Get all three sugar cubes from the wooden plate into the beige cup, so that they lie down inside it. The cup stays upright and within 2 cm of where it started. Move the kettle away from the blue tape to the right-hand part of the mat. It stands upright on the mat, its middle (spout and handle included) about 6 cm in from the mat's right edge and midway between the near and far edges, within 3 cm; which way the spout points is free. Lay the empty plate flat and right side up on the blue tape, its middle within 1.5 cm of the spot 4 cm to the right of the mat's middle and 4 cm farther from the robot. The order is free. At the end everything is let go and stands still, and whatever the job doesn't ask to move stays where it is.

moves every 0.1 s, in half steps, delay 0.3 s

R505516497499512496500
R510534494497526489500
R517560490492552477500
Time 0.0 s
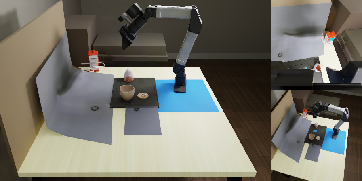C529 R483632620431571513517499598074

R525586490484574465500
R529606493478594459500
R524600496475606462500
R515590498479596476500
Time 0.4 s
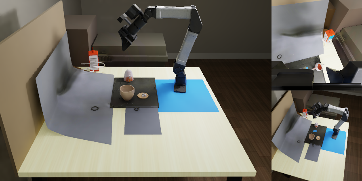C529 R485637617440578520532500595074

R507588496483582485500
R507582496488556491500
R514586495493536488500
R519570497495520486500
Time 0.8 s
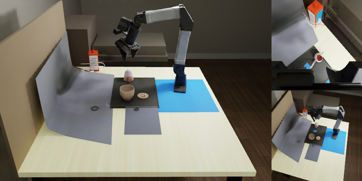C529 R488649616466589531566500575074

R521554497497512487500
R519540499499508489500
R519536499501506488500
R521536499501504488500
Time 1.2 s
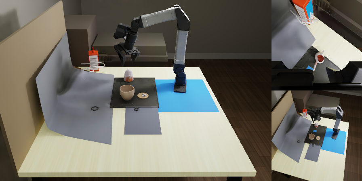C529 R487657615472590532579503562074

R521536499501504488500
R517530498501502490500
R509518498500502494500
R504506499
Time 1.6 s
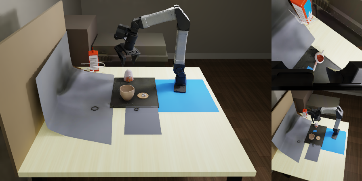C529 R488658615473591533580502561074

hold
hold
R507518512
R511534521501500502500
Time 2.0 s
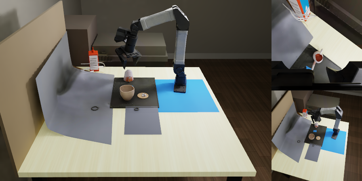C529 R489661615477592533580499560074

R507554535500502500500
R502560548
R490554539
R491554520498498493500
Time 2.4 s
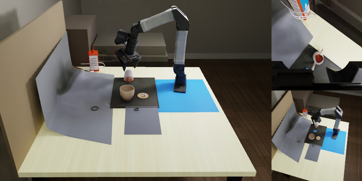C529 R489666616476591533580500560074

R494542507498496493500
R497530505
R501516504
R501508504
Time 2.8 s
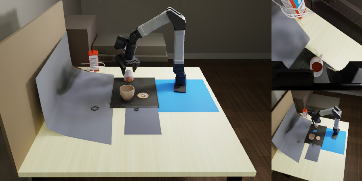C529 R488675621477591535581499558074

R501502504
R498502506
R499502504
R501502504
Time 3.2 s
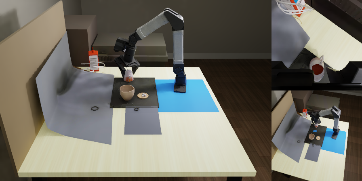C529 R487678621477591534581498558074

R501500504
hold
hold
hold
hold
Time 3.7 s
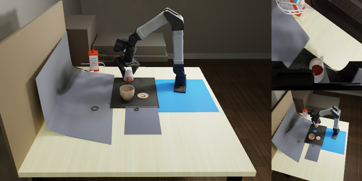C529 R487678622478591534581498559074

hold
R498498499500502500460
R500498500500500500460
R498498499500500500460
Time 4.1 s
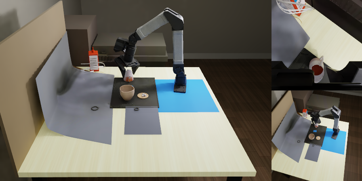C529 R487678622478592533581498559074

R500498500500500500460
R500478500500500506460
R500460500503498513460
R510446492503484513490
